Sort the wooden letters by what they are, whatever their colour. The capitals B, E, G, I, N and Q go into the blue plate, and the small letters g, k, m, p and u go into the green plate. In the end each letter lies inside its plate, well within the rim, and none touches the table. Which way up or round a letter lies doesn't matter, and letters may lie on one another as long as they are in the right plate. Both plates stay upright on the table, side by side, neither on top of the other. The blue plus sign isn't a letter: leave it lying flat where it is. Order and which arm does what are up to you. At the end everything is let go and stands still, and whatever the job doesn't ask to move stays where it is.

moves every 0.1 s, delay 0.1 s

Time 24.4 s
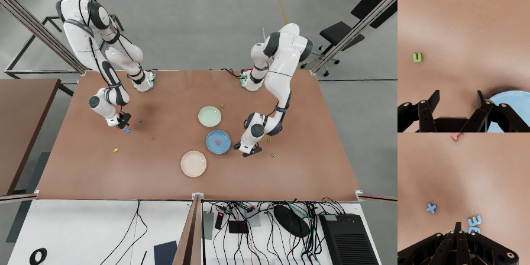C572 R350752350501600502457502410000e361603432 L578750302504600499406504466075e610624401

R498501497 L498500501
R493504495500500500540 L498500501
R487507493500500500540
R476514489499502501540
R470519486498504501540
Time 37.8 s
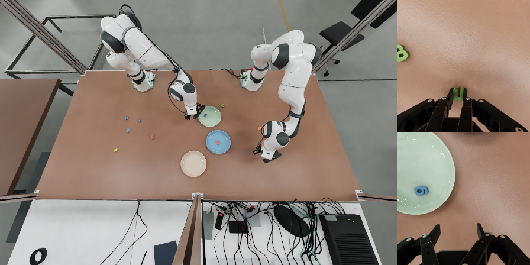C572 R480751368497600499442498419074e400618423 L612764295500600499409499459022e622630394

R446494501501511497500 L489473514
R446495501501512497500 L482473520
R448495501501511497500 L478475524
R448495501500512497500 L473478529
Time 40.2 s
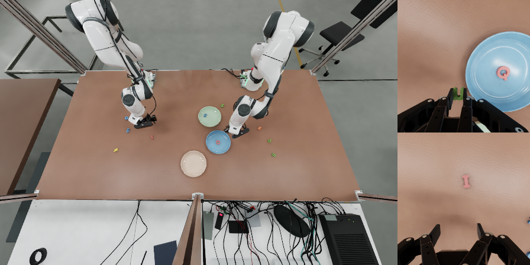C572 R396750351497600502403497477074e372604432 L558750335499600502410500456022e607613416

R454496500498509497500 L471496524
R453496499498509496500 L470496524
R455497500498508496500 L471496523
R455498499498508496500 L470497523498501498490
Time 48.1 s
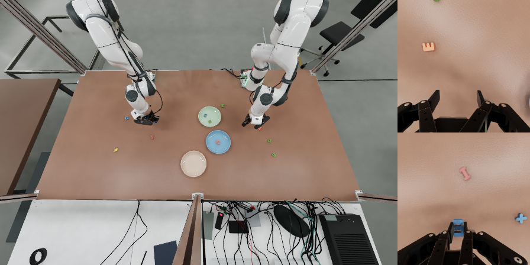C572 R408749356502600499401502516022e373603436 L597750351503600502423504436075e619603432

R548501500501501503490 L534499495498498503500
R548503499501501503490 L534500495498499503500
R547506498501501503490 L533501495498499503500
R549507498501502503490 L532503495498499503500
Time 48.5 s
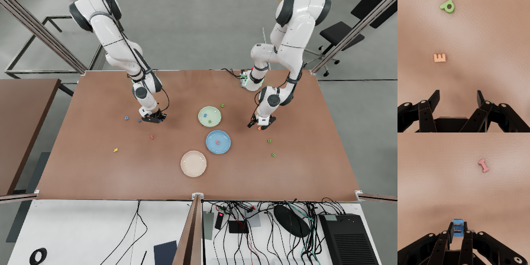C572 R422747359503600499401503516022e376603436 L607751350503600502425504434075e621603432

R550508498501502503490 L532505495498499503500
R549508498501501503490 L531507495498499503500
R550507498501501503490 L530511494498499503500
R551507498501501503490 L529516493498498503500
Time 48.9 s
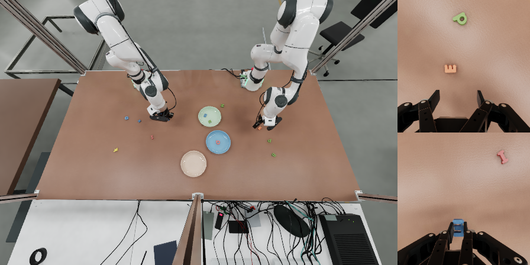C572 R436747362503600499402503517022e380604434 L617751349503600502426504433075e623603431

R550507498501502503490 L527520493498498503500
R551508498501502503490 L523524493498499503500
R552508498501502503490 L518526493499500503500
R551508498501501503490 L514526494
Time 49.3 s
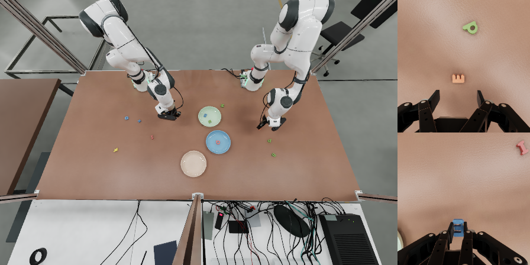C572 R450747364503600499402503518022e385606432 L625755348502600501428502431075e625604428

R552508498501501503490 L510524493
R552509498501501503490 L507522492
R551509498500502503490 L505520491
R552509498500502503490 L504517491
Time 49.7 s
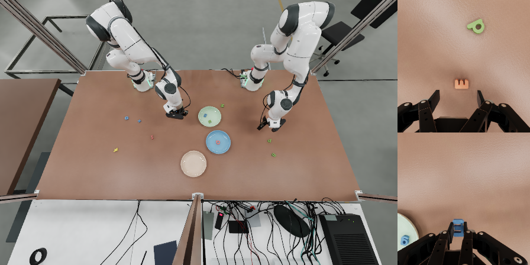C572 R464746367503600500402503518022e390609429 L627760349501600502428502431075e625606424

R553510499500502503490 L504515490
R552509499500502504490 L504514490
R553510499500502504490 L504513491
R554511498500502503490 L503512491
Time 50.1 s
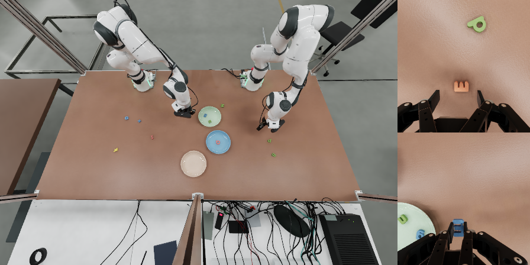C572 R478746369503600500402503519022e396613427 L627763349501600502428502431075e625607421

R553511498500502503490 L503511491
R552513498500502503490 L503509491
R553514498499502503490 L503508491
R552515498499502503490 L503507491
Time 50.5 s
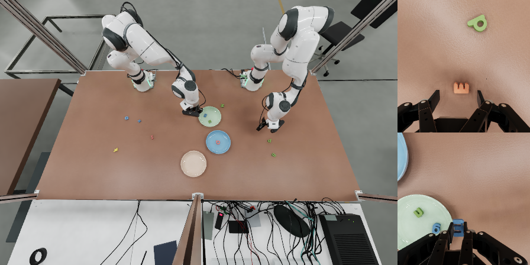C572 R492746372503600501402503520022e403618425 L627765349501600502428503431075e625608420

R552517498499502503490 L503506491
R552520498499502503490 L503506493
R551521497499502503490 L502505495
R545526496499502503490 L500503498
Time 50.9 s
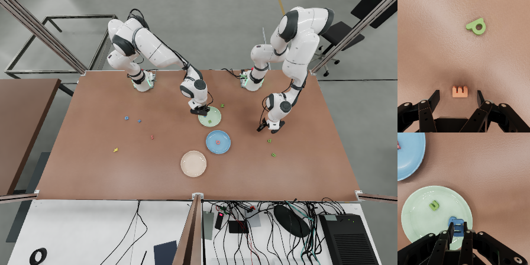C572 R506748374503600501402503520022e410625424 L628766347500600501428501431075e625609418

R538530494499502503490
R531531492499502504490 L498499500
R524529491498503504490 L499498501
R520525491498503503490 L500498501
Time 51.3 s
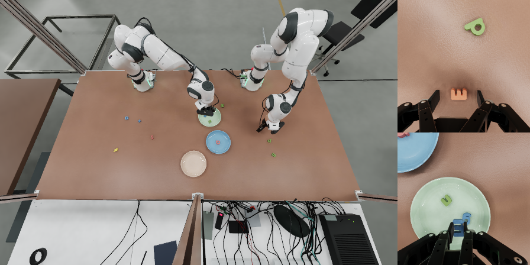C572 R516753376503600502402502520022e417632422 L628767347500600501427500431075e625609417

R516521491498503503490 L500498501
R510519491498502503490 L500498501
R506519490498502503490 L500498501
R503520490498502503490 L500498501
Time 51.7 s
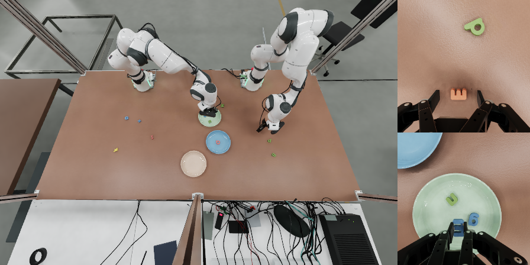C572 R520757376503600502402503520022e420637421 L628767347500600501427500431075e625609417

R502521490498502503490 L500498501
R503521490497502503490 L500498501
R503519490497502503490 L500498501
R504516491497502503490 L500498501
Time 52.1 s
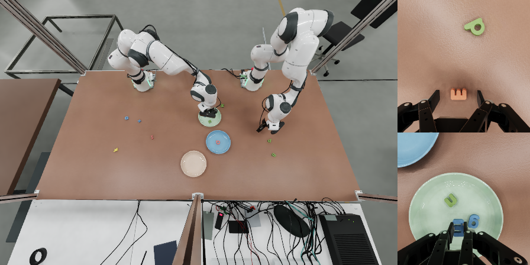C572 R520759376502600503402502520022e421639421 L628767347500600501427500431075e625609417

R504513491497502502490 L500498501
R504512491497502502490 L500498501
R504511490497502502490 L500498501
R504511490497502502490 L500498501
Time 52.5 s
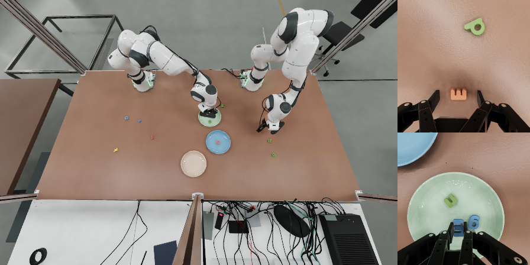C572 R520760376502600502402501521022e422640421 L628767347500600501427500431075e625609417

R504511492498502502490 L500498501
R503508495 L500498502
R501504497 L500499502
L500500502
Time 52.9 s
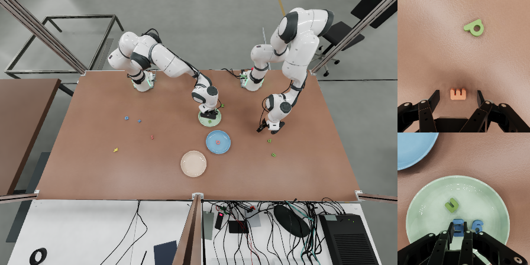C572 R521763374501600500402501522022e423643420 L628766346500600500427500431075e625609417

R499497500 L500500503
R498496501 L500500503
R498497502 L500500502
R497498502
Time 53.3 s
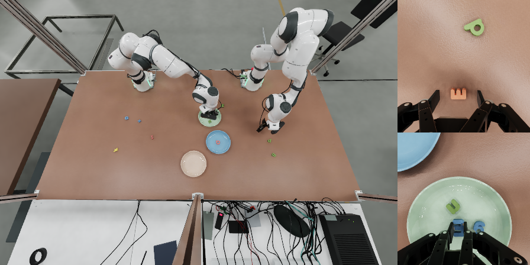C572 R521763374500600500403500522022e424644420 L628766347500600500427500431075e625609417

R497498502
R497498502
R497498502
R497498502
R497499502
R497499502
R497500502
R498500502
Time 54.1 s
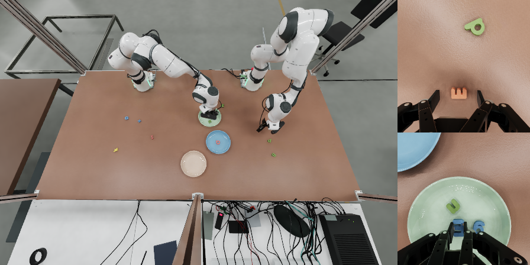C572 R521763374500600500403500522022e423643420 L628766347500600501427500431075e625609418

hold
hold
hold
hold
